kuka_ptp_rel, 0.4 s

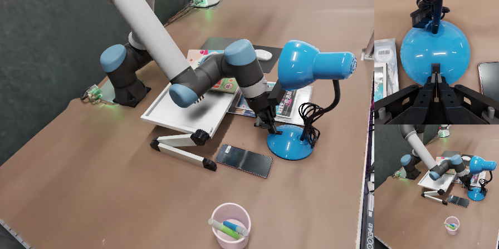R joints -197 -61 111 -163 -85 -12, 658 -34 46, 38 -3 -92, -7 -100 0, 1. Camera 746 -544 634, -45 53 -72, 86 47 -19

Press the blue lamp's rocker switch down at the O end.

PTP_REL {A1 0.15, A2 -2.72, A3 0.13, A4 2.89, A5 -0.32, A6 0.41}
GRIP(41.6)
